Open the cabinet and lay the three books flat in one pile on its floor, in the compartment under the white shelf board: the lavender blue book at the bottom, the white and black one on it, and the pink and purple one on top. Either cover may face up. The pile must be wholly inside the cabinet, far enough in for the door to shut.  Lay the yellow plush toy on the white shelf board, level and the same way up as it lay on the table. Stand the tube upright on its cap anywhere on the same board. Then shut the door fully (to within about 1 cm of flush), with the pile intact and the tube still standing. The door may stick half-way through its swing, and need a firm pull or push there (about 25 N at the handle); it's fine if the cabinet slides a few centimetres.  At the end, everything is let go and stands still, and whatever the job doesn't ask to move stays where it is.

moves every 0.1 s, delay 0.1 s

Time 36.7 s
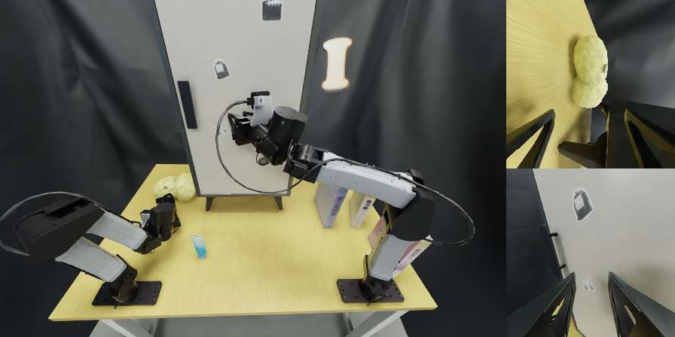C538 R487554383444482581581510558047 L412659391477528593494404528098

R471477487517495511500 L496490522505501500500
R466479486520494513500 L492494525505500499500
R462485485521494512500 L492497524505500499500
R464492485520494511500 L492502519503500498500
R471490485518495511500 L493504515502500498500
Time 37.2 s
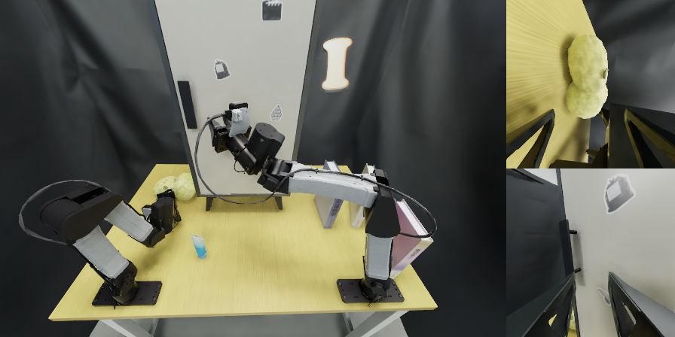C538 R472557382442466574578504563047 L410661399476528593494404527098

R482486484516495510500 L494502511
R489484486513496509500 L495502508502500499500
R493485487510497508500 L495501505501500500500
R493488489507497506500 L495499504
R492493490505497504500 L494499504501499500500
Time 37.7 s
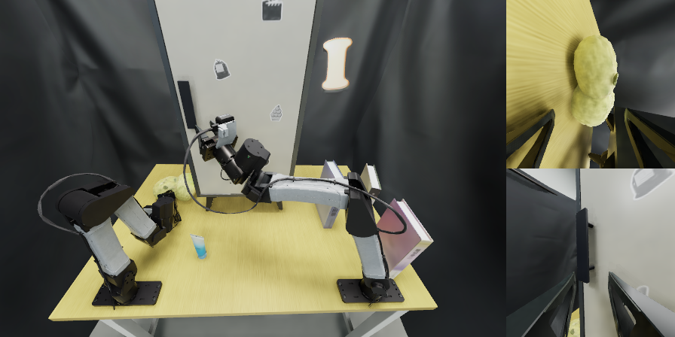C538 R463561381441456568576500565047 L408665401476530592493405529098

R492495491505497503500 L494500503
R492495492504497503500 L495500503
R492495492504497503500 L495500503501499501500
R493493492504497503500 L495498503
R494493492504498503500 L495497503
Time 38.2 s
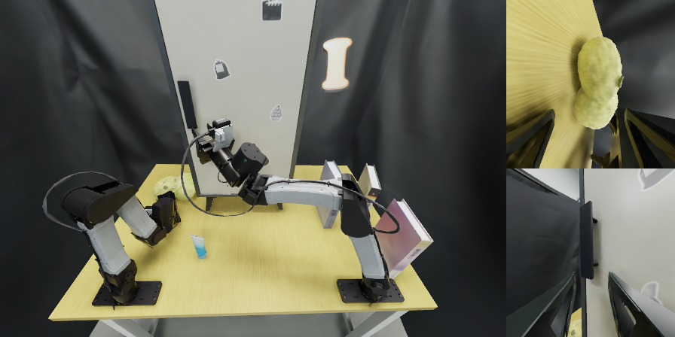C538 R461563381441455567575499566047 L407667402476532592494405531098

R494494492503498503500 L495497503501499500500
R495493492503498503500 L495498502
R496492492503498503500 L495497502
R497490492503498503500 L496497502
R498489492503498503500 L496497501
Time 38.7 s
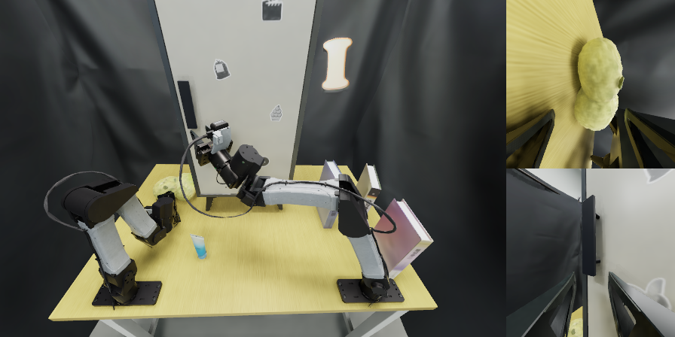C538 R460565381440455567575498566047 L407667402476532592493405531098

R498489491503498503500 L496497501
R498490492503498503500 L496497501
R498491492503498503500 L497497501
R499495495502498501500 L498497501
R499498498 L499497501
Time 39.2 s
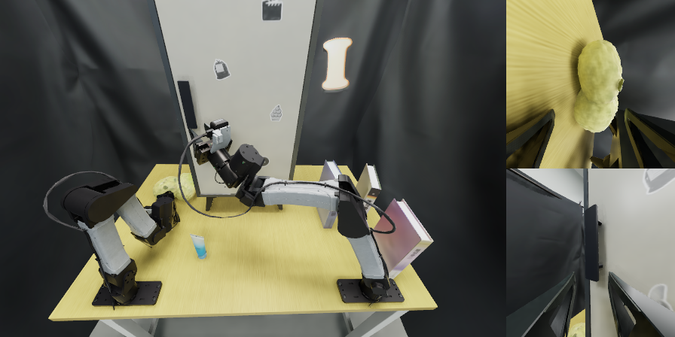C538 R460562379441452565574499567047 L406667402475532591493405531098

L500497501
L500497501
L500497501
L500498500
L500499500
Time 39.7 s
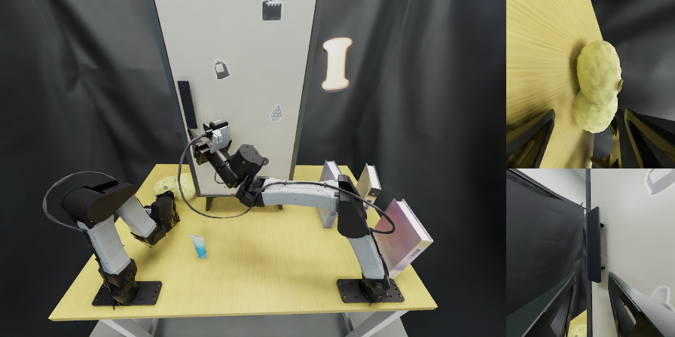C538 R459562379440452564573498568047 L406666402475531592494405531098

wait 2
R498501503 L500500503
R495501505499500498500 L500500506
R491499509 L499501513500501500500
R486501512498500496500 L498504519
R483503515498500495500 L497508522498502501500
R483504518498500495500 L496510523497502501500
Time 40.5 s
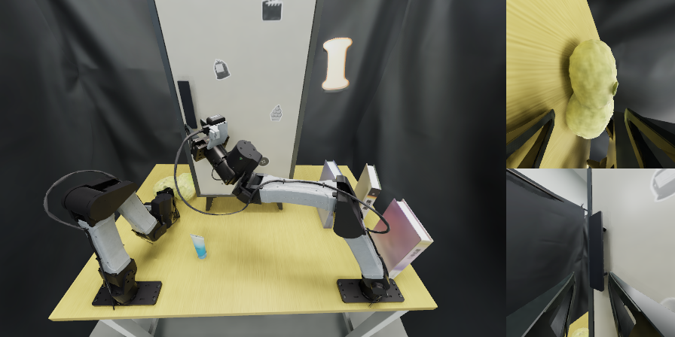C538 R457559379440451563573498568047 L405665407475530592493405529098

R485504519498501495500 L496509524497502501500
R488504518498501496500 L496509522497501501500
R490506514497500496500 L498511515496501501500
R493505512498500498500 L498513510495501501500
R494504511 L498514508495500501500
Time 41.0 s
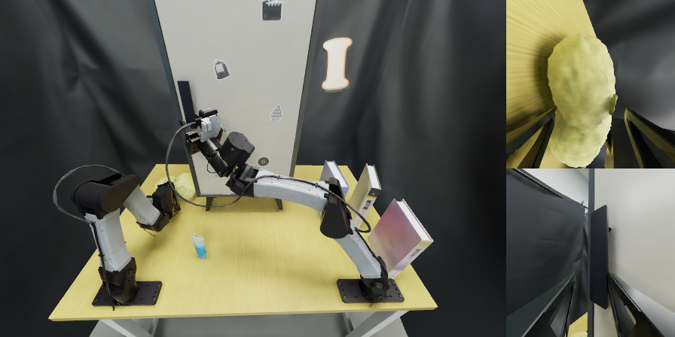C538 R453556383439453564574496568047 L403664416475528593492404527098

R495503510 L497514509495500501500
R496504510 L498514508496500501500
R497505509 L498513505496500501500
R498503509498500501500 L498512505496500501500
R498502508499500502500 L497510506497500501500
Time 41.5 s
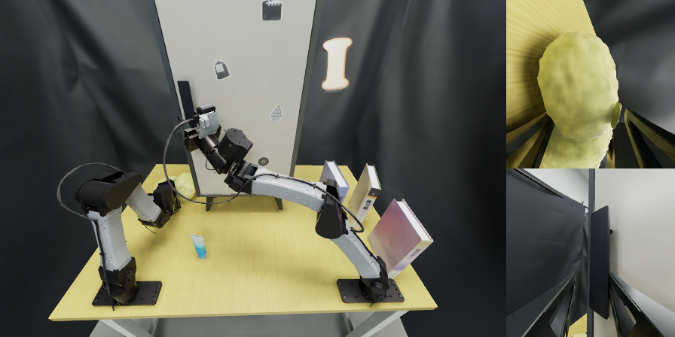C538 R452555385439453563574496568047 L402664420474529592492404528098

R499501508 L496509508497499501500
R499503508 L497510505497499501500
R499504508 L499509503
R499505507 L500510500497500501500
R498507507 L500510500497500501500
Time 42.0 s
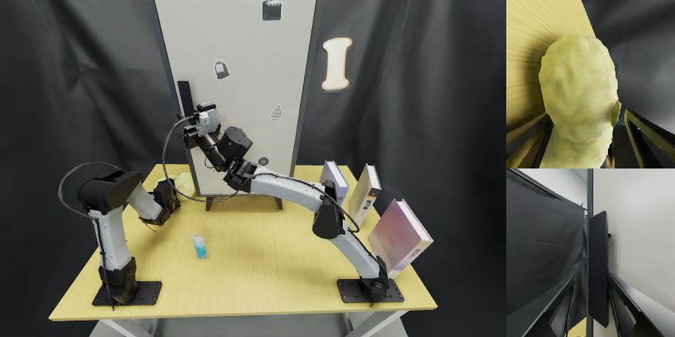C538 R452553385440451563574497568047 L401664422473528592492404527098

R498508507 L500510500497500501500
R498508507 L500510500497500501500
R499507506 L500509500
R499505504 L500506499
R499503501 L500503499
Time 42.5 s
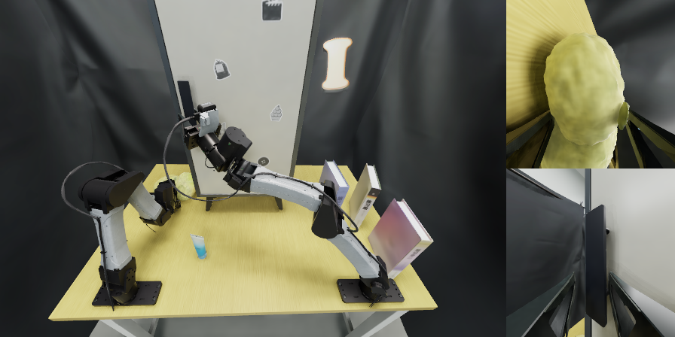C538 R452554387440452564574497567047 L401666422473530592493405529098

R499502500
R498502500
R499502500
R499502500
hold
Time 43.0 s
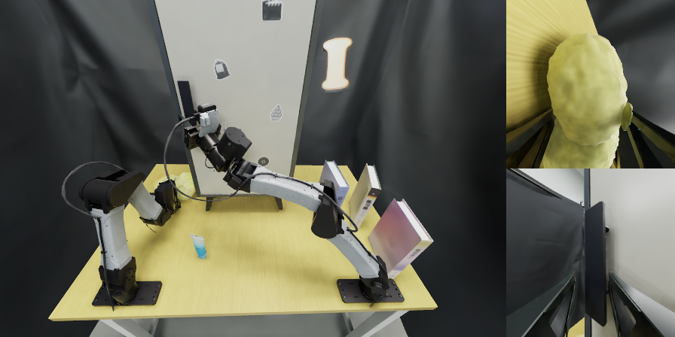C538 R451555387440452564574498568047 L401667422473531591493405530098

hold
hold
R500500499500500501460
R500500499500500501460
R498500498500500500474
R498501498501500500476
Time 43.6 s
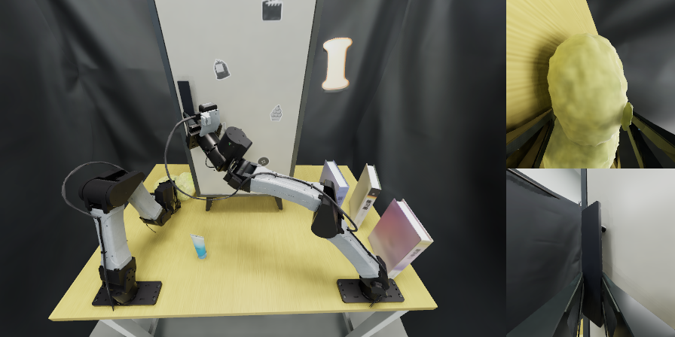C538 R452555388441452565574499567025 L401667422473531591493405530098

R498500498501500500476
R499500498501500500476
R500499496 L500500500500500500460
R502498493501501501490 L500500500500500500460
R505497485501502502490 L500501499499500500460
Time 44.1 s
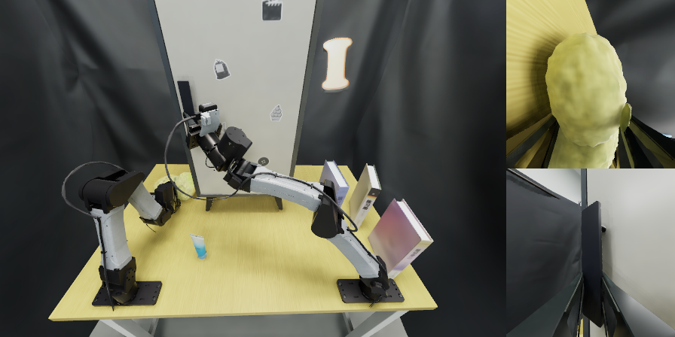C538 R452555388441452565574499567025 L401667422473531591493405530079

R509496477501503503490 L500498500500500499460
R512495468501504502490 L500497500500500499460
R515495463500506502490 L500496500500500499460
R519494460500510501490 L500497499
R523494458499513500490 L500497499499500500490
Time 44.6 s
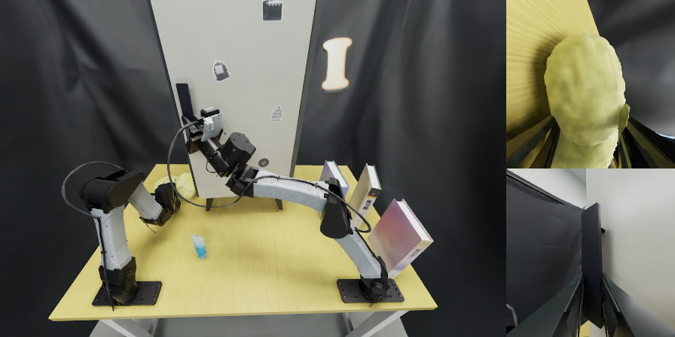C538 R453555380439449560570500571026 L401667422473531591493405531076

R526495455498515499490 L499499497496500501490
R529495452498516498490 L499501495493500501490
R525495465498515497490 L499502495494500501490
R526495466498514497490 L498495495494499501490
R526495464499513496490 L497488495494498502490
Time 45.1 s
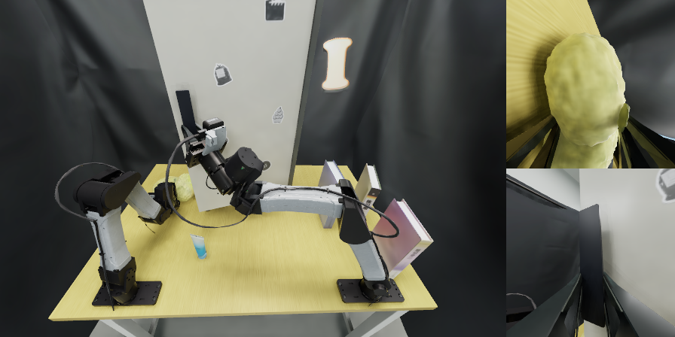C538 R458555366442448562573501569029 L401667421473535590493406534076

R526496456498509496490 L497478494495497502490
R525497453498506496490 L497469495497496502490
R524497454498500496490 L499459496499495501490
R522497454499496496490 L501453496501495501490
R524498453499493496490 L503451493502495500490
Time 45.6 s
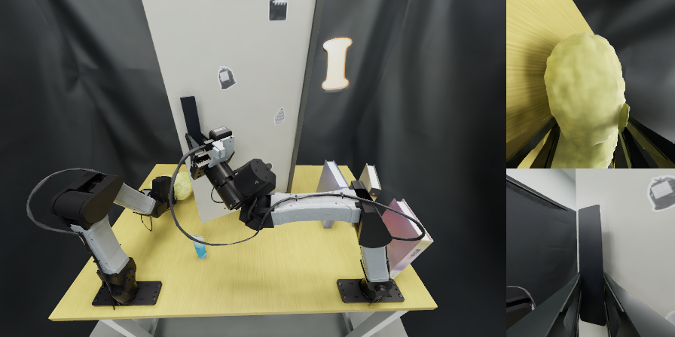C538 R464555354442448562573501569030 L399659418469540586495409541076

R527498451499491496490 L503453490501495500490
R530498450500489495490 L501454486501494500490
R532499449500488495490 L500453484501494500490
R534499450500488495490 L500452482501495500490
R533500453500488495490 L499452480501495500490
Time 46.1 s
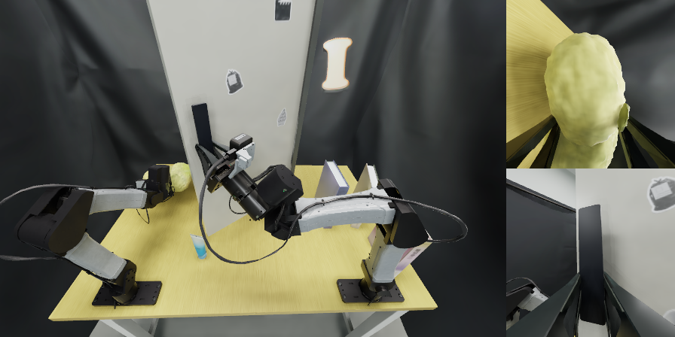C538 R473555342432449552561500579030 L401641414466540585494409540076

R523499463500491496490 L499465485501496500490
R523500465501490496490 L499467482501496500490
R525500464501488496490 L499466480501496500490
R523501466501489496490 L499468483502497500490
R526501466501488495490 L498460481504497499490
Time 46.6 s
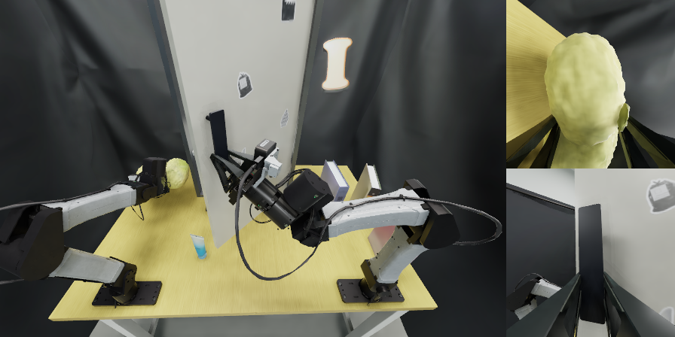C538 R483555333425450544550500586030 L401630406464541584495410542076

R527502466501487495490 L497459478504496500490
R524502468501488495490 L499465481503497500490
R526503468501487495490 L498463477504497500490
R527504468501486496490 L497463474503498500490
R524503470502487496490 L497467477503498499490
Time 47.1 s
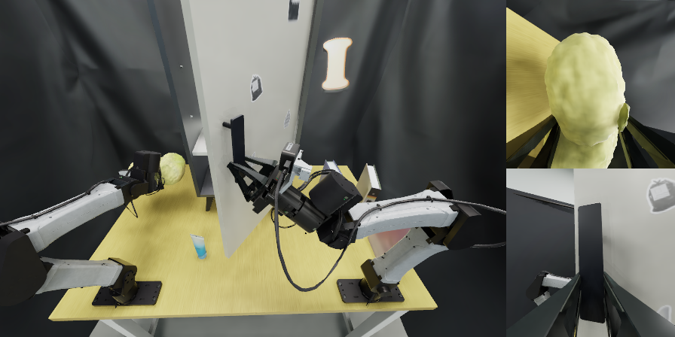C538 R492555327419452534539500592030 L402619399463540584496409541076

R526504470502485496490 L497463474504498499490
R526505470502485496490 L496464471503498499490
R524505472502485496490 L497470474
R526506471501484496490 L495467471503499500490
R527506471501483495490 L495468469503500500490
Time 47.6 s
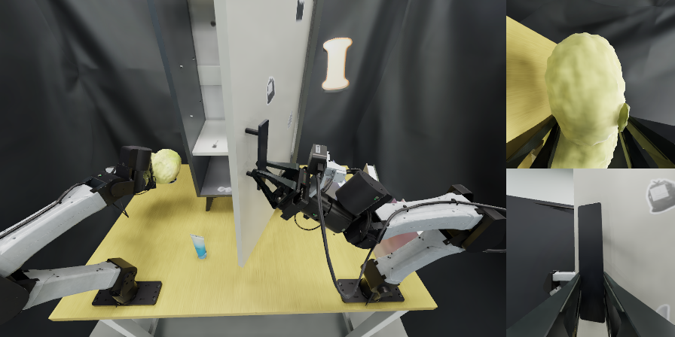C538 R502555322415452524527500596030 L402607389465539585496409540076

R524507472501483495490 L496472472
R527507471501481495490 L495469470503501500490
R529508470501479496490 L495469468503502500490
R526508471501479496490 L496473472503502500490
R528506473501479497490 L497471474504504498490
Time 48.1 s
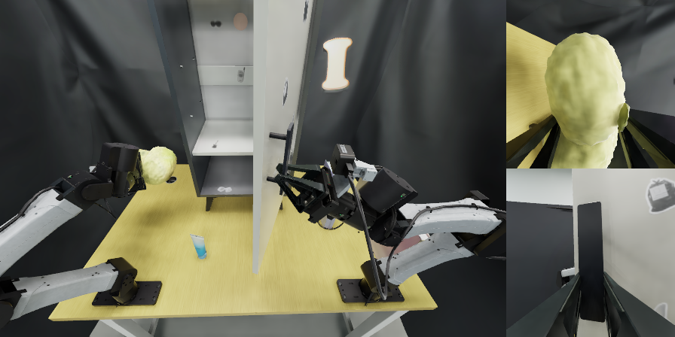C538 R513555318412454514515500599030 L402597378470537588499408539076

R526505475501480498490 L498473478504504498490
R527504477501481498490 L500473480505504497490
R523504478501482498490 L501478485504503497490
R520501481501486499490 L500482489504502497490
R517500484501488500490 L499483492505501497490
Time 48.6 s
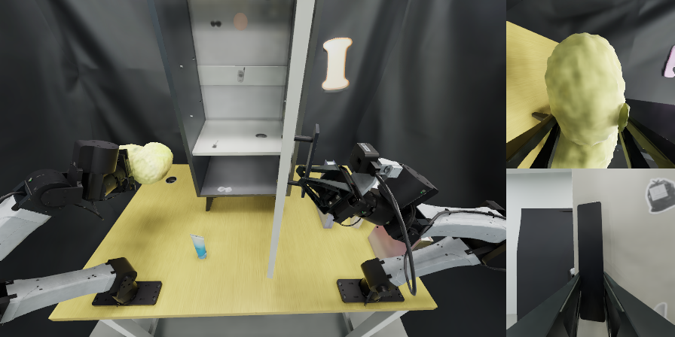C538 R522555316411454504504500600030 L403589369479535591500407536075

R517499486501490501490 L500484494505501496490
R517498488501491502490 L499483495506501496490
R517497489501492502490 L499483495506500496490
R518496490501493503490 L500483495506501496490
R517495491501494503490 L500483496505501496490
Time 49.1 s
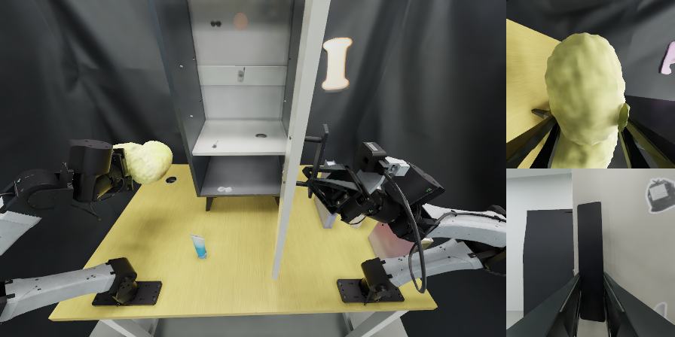C538 R525555316411454500500500600030 L405586367484533593501406534075

R516495492501495503490 L498484497505499496490
R516494493501496503490 L498485497505499496490
R515494493501496503490 L499488498504499496490
R514494493501497503490 L498489499504499496490
R514494493501497503490 L497490499504498496490
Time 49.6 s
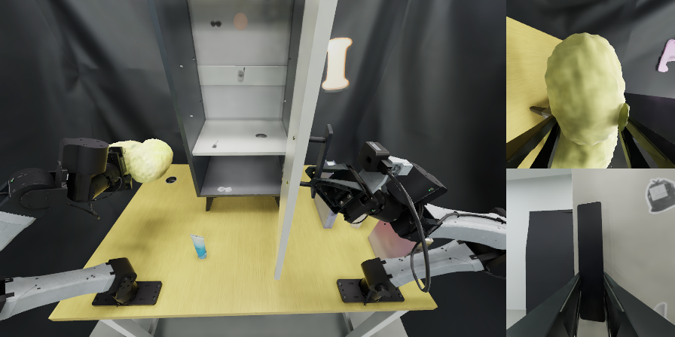C538 R526555316411454499499500600030 L405584367485532593500405533075

R514494494501497503490 L498490499504498497490
R514494494501497504490 L498490499504499497490
R513494494501497503490 L498491499504499497490
R513494494501497503490 L498493500503499497490
R512494494501497503490 L499494500502499498490
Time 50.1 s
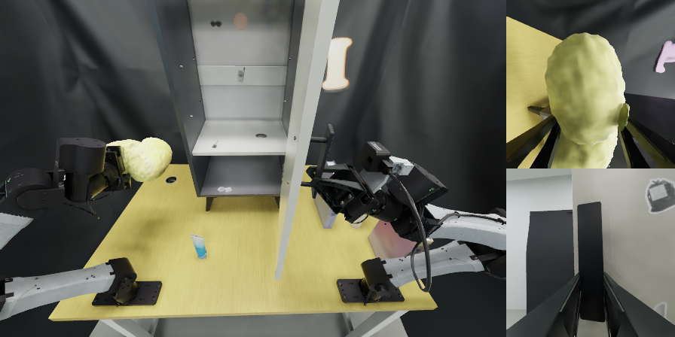C538 R526555316411454499499500600030 L405583366485531594499405531075

R512494494501498503490 L500496501
R511494494501498503490 L501498501
R511494494501498503490 L501501502
R511494494501498503490 L501502501
R511494494501498503490 L502502501
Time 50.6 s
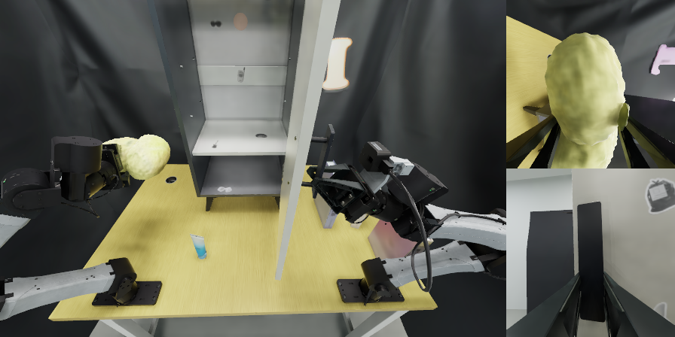C538 R527555316411454499499500600030 L404581366485529594497404529075

R511494494501498503490 L502502501
R511494494501497503490 L501502501
R511494494501498503490 L501502501
R511494494501498503490 L501502500
R511494494501498503490
R511494494501498503490
R511494494501497503517
R511494494501497503517
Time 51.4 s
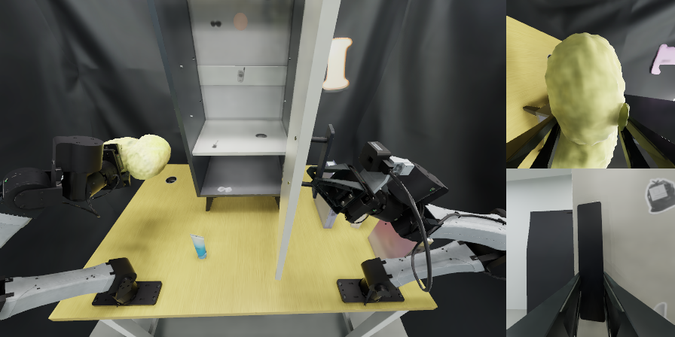C538 R527555316411454499499500600030 L404582366485529594497404529075

R511494494501498503516
R507496498
R503499501
R501499501
R504503501 L502500498499502501490
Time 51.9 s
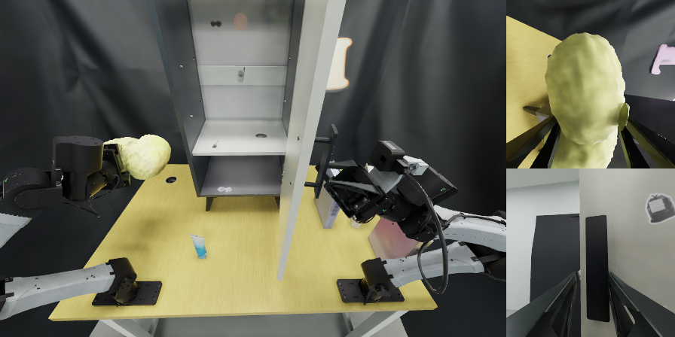C538 R531552314413451496496499600046 L404582366485529594497404529075

R508506500500500500500 L504499495499504501490
R515515500499498498500 L509495491498508502490
R521522499498497496500 L513489487498511502490
R518533505495499490522 L518482487499513501490
R513540512492501485522 L521480488500513500490
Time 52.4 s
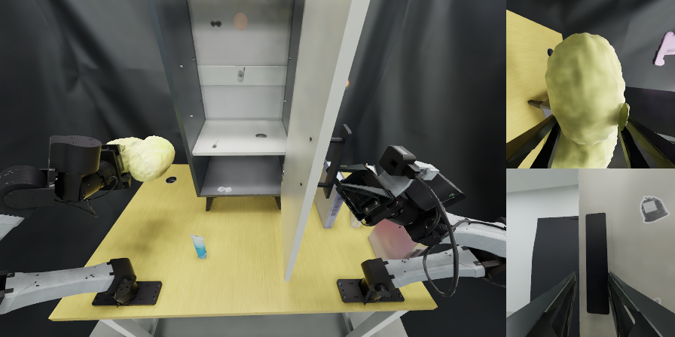C538 R537555314414449496495499600051 L409580364495530595501405530075

R504537525488507481512 L525482491500513500490
R500533534485511480500 L529482493500513500490
R498527536484513481500 L532482494501512500490
R502518535484514483500 L535482494501512499490
R504512529486513487500 L528485495501509499490
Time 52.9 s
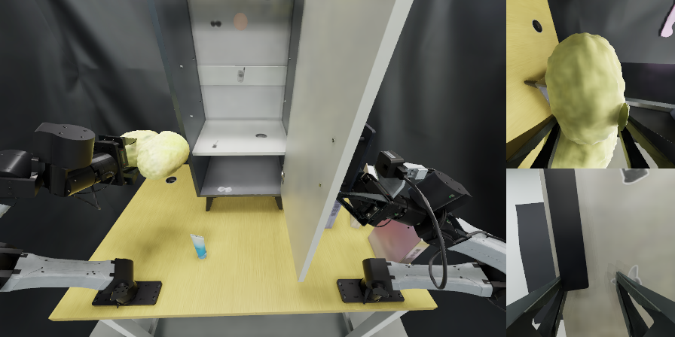C538 R540565321406465507504510599068 L422572360518530594507405529075

R503514537485517487500 L527486496501507498490
R502516545485521488500 L530485496501507498490
R502519552484525487500 L535483496501508497490
R501522559482528486500 L539483498501507497490
R500526566480532485500 L541484499501506496490
